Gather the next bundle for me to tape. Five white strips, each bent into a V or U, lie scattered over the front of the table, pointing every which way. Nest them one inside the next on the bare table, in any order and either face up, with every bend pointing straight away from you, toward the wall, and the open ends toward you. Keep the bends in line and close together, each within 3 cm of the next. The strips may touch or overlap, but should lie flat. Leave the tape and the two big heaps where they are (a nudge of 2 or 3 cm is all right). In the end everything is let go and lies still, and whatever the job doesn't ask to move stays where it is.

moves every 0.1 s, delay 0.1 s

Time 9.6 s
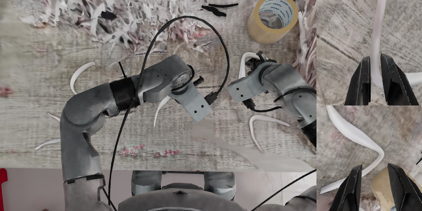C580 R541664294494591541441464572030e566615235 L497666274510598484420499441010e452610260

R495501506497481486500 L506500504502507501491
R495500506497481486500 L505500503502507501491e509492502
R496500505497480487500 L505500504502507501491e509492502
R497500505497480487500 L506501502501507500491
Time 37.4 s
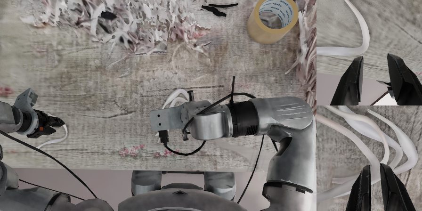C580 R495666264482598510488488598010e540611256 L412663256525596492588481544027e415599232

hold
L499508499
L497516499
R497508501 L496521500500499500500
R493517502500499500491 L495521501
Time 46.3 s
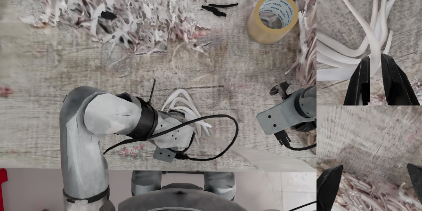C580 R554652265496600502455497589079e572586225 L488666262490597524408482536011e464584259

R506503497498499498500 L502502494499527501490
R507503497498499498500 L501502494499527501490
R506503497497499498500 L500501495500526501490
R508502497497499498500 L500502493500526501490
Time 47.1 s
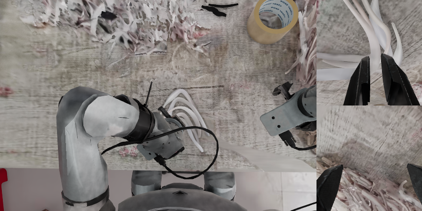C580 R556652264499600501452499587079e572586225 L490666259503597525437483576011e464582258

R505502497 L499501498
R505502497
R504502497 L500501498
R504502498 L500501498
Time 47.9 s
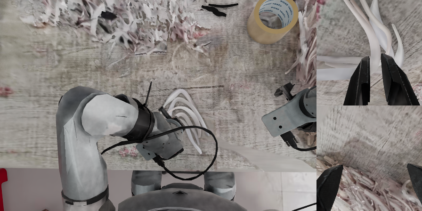C580 R557652264500600499452501588079e572586225 L489666258503597525439482577011e464584259

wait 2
L503506499
L506512499500498500490
L506514500
L503513503
L500510503
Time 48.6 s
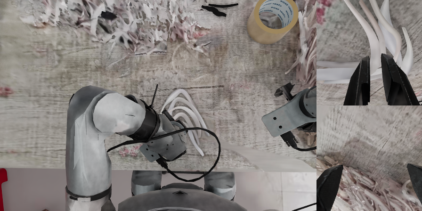C580 R557652264500600499452501588079e572586225 L491671257502597523438483577011e466587259

L499507504
L499504503e495507502
L499503502e495506502
L500501501501500499514
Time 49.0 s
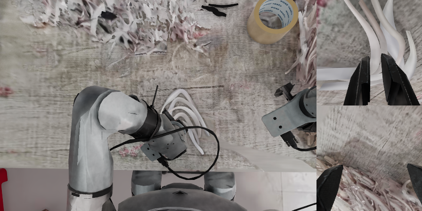C580 R557652264500600499452501588079e572586225 L491673258502597524437483576011e466590260

L501499502501500499506
hold
hold
hold
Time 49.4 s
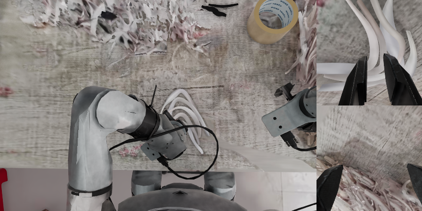C580 R557652264500600499452501588079e572586225 L491673258502597525438482576017e465589260

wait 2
L500486500
L500472500
L499477499
L499490495
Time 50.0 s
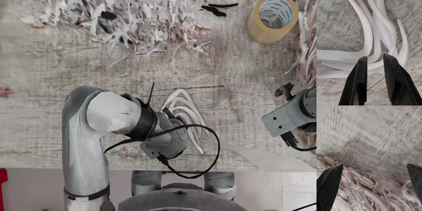C580 R557652264500600499452501588079e572586225 L491666260504596527437481576017e464586259

L499499496
hold
hold
hold
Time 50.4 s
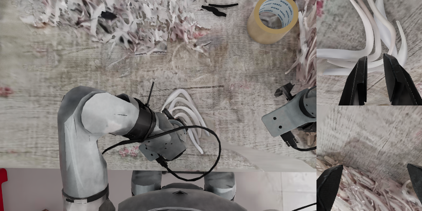C580 R557652264500600499452501588079e572586225 L491666258503597525438482576017e463583259

L497484500500500501540
L495470500500500500540
L486459496499500500539
L477457492498501501520
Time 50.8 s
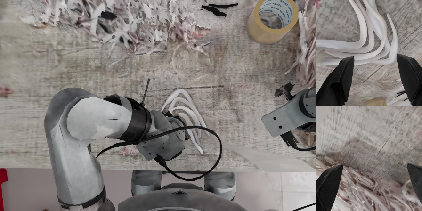C580 R557652264500600499452501588079e572586225 L489656260504596527437481575062e458577255

L468459490498501501508
L463463488497501502500e452480468
L461467488497501502500e451489466
L460468489497502503500
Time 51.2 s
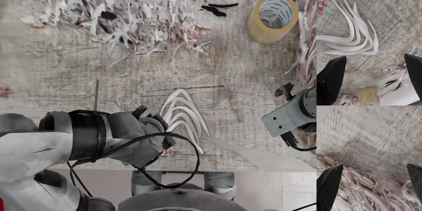C580 R557652264500600499452501588079e572586225 L477641258505596527436482575070e444567244

L474481492498502503500
L486495494497501503500
L495502498497500502500
L498502500
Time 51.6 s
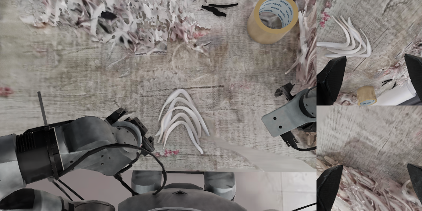C580 R557652264500600499452501588079e572586225 L471636256504597526438482577070e435566237

L499501501
L499501502
hold
hold
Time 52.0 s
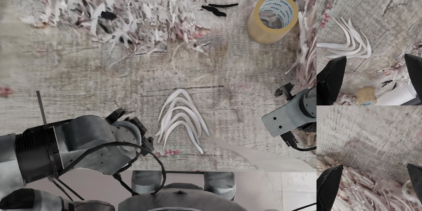C580 R557652264500600499452501588079e572586225 L471636256503597525438482576070e435566237

hold
hold
hold
hold
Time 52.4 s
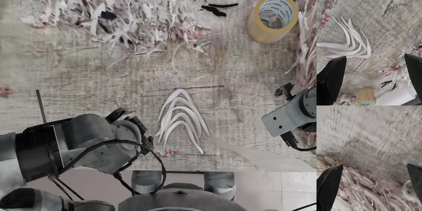C580 R557652264500600499452501588079e572586225 L471636256503597525437483576070e435566237

hold
hold
hold
hold
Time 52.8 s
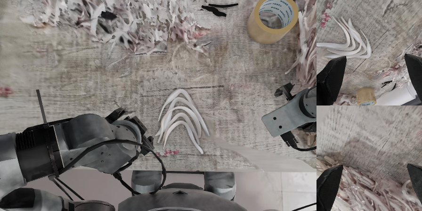C580 R557652264500600499452501588079e572586225 L471636256503597525437483576070e435566237

hold
hold
hold
hold
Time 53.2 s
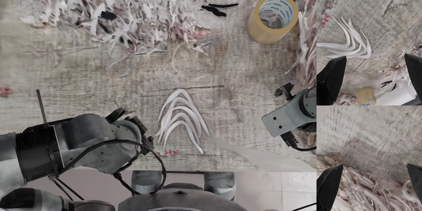C580 R557652264500600499452501588079e572586225 L471636256503597525437483576070e435566237

done
